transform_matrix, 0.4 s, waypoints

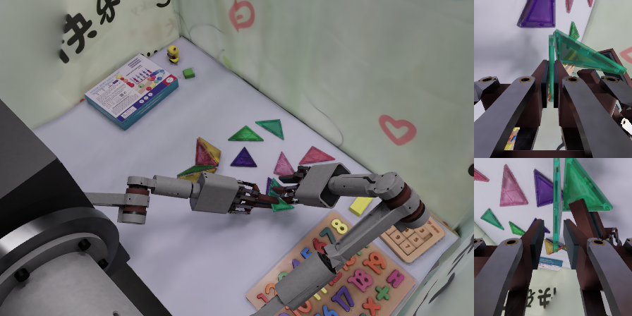R 439 -150 97, 2 62 -78, -98 -16 -15, 22. L 407 -150 54, 66 -59 -47, 59 2 81, 5. Camera 55 -378 892, 39 37 -84, 68 -73 -1
right matrix: 0.220 -0.975 0.019 0.439 -0.769 -0.161 0.619 -0.150 -0.601 -0.151 -0.785 0.097; gripper: 0.022
left matrix: 0.467 0.586 0.662 0.407 0.809 0.020 -0.588 -0.150 -0.357 0.810 -0.465 0.054; gripper: 0.005

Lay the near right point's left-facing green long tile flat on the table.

right matrix: 0.217 -0.976 0.013 0.438 -0.768 -0.163 0.620 -0.146 -0.603 -0.144 -0.784 0.091; gripper: 0.021
left matrix: 0.467 0.586 0.662 0.407 0.809 0.020 -0.587 -0.150 -0.357 0.810 -0.465 0.054; gripper: 0.000
